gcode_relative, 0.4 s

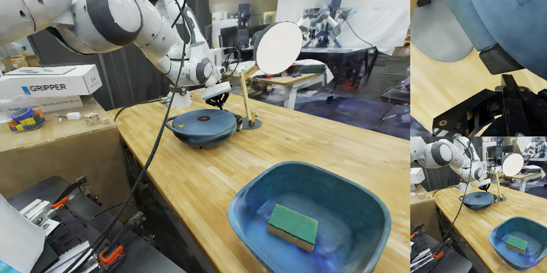R 868 32 86, 40 -8 -91, -52 80 -29, 0. Camera 65 -417 423, 72 51 -48, 55 -84 -6

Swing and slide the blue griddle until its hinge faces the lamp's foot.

G91 G1 X-1.3 Y-6.4 Z0.0 A0.0 B-0.1 C-1.5 S0.5
